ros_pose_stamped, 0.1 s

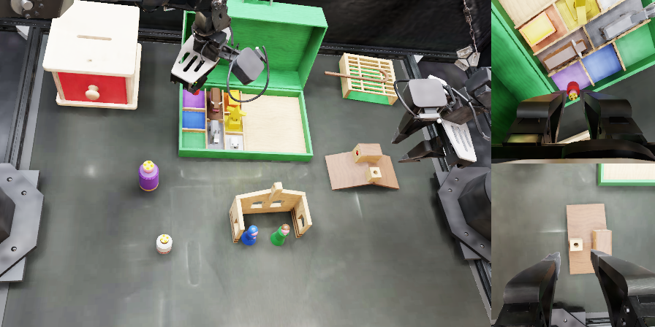R 67 -221 151, 0 34 -94, 100 1 0, 32. L 260 115 57, -1 -2 -100, -85 52 0, 15. Camera -260 191 700, 46 -21 -86, -10 -98 19
right_pose: {position: {x: 0.0669, y: -0.2211, z: 0.1511}, orientation: {x: -0.694, y: -0.699, z: -0.121, w: 0.123}}
right_gripper: {position: 0.0318}
left_pose: {position: {x: 0.2601, y: 0.1147, z: 0.0573}, orientation: {x: 0.490, y: -0.872, z: 0.007, w: 0.010}}
left_gripper: {position: 0.0148}

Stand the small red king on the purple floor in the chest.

right_pose: {position: {x: 0.0669, y: -0.2211, z: 0.1511}, orientation: {x: -0.694, y: -0.699, z: -0.122, w: 0.123}}
right_gripper: {position: 0.0315}
left_pose: {position: {x: 0.2559, y: 0.1195, z: 0.0499}, orientation: {x: 0.490, y: -0.872, z: -0.003, w: 0.013}}
left_gripper: {position: 0.0000}
